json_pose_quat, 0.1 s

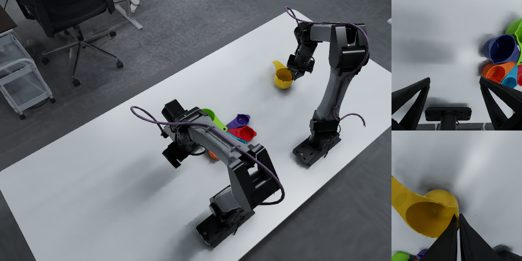R 266 -393 52, 2 3 -100, -86 -51 -4, 3. L 230 221 121, 17 -1 -99, 8 -100 3, 89. Camera -193 520 1059, 42 -35 -84, -62 -78 1
{"right": {"position": [0.266, -0.393, 0.052], "rotation": [0.020, -0.870, 0.492, -0.003], "gripper": 0.003}, "left": {"position": [0.230, 0.221, 0.121], "rotation": [0.011, 0.995, 0.043, 0.084], "gripper": 0.089}}

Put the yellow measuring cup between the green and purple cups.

{"right": {"position": [0.266, -0.393, 0.066], "rotation": [0.020, -0.870, 0.492, -0.005], "gripper": 0.000}, "left": {"rotation": [0.011, 0.995, 0.042, 0.085]}}
